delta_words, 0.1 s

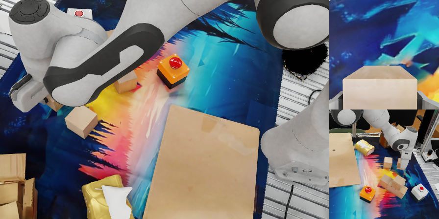R -179 670 391, -2 100 1, 57 0 82, 58. Camera 737, 15 87 47, 98 -17 0

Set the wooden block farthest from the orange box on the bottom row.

R right 43 up 52 away 11 tipnear 1 cw 6 tipright 1 close 41
